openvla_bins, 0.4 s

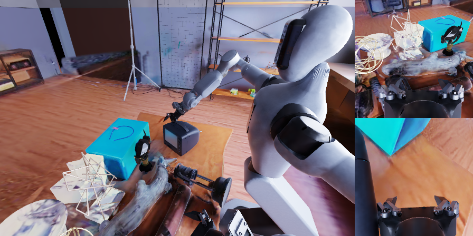R -86 61 1242, -59 59 54, -35 -80 49, 89. L -5 305 467, -62 24 75, 64 -39 66, 90. Camera 754, 1 -85 -52

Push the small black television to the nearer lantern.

136 136 116 127 126 126 254 128 128 128 128 128 128 255
